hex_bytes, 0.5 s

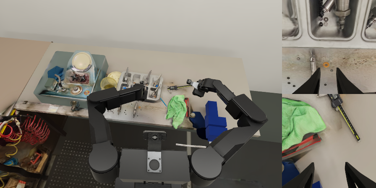R 369 1027 655, -14 93 33, 43 -25 87, 49. L -15 1110 633, 4 100 4, 99 -3 -16, 25. Camera 1175, -1 85 52, 100 1 0

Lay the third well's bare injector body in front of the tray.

800800800800800800809B258B086C711A4A70BB3F
